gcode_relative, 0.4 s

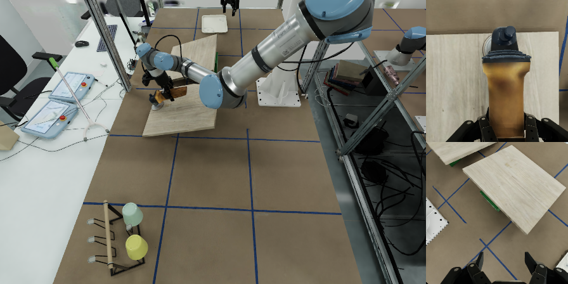R 320 -423 294, 5 17 -98, 69 -72 -9, 83. L 645 181 114, -30 0 -95, -6 -100 2, 55. Camera 374 1121 1000, 3 -57 -82, -100 -3 -1

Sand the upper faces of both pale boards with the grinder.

T2 G91 G1 X1.7 Y23.4 Z0.0 A0.0 B0.0 C0.0 S14.8
